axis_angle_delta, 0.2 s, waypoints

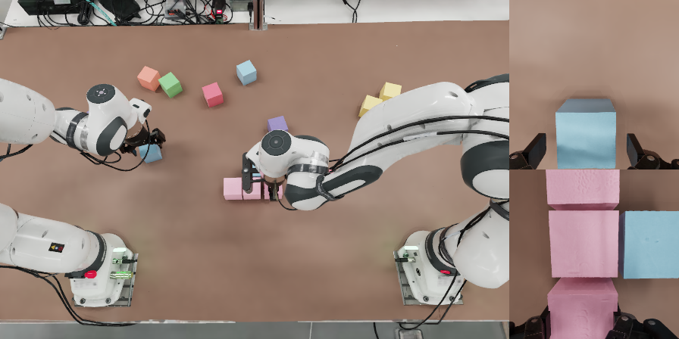R 218 -35 48, -1 -2 -100, 100 2 -1, 57. L 360 407 50, 0 0 -100, 29 -96 0, 86. Camera -93 18 1039, 35 1 -94, -1 -100 -1

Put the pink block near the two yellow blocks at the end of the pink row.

right position: 0.2 1.0 -0.9; rotation: 0.39 -0.03 -0.92 0.6; gripper: 1.6
left position: 0.7 0.2 -1.0; rotation: 0.49 -0.37 0.78 0.8; gripper: 8.6
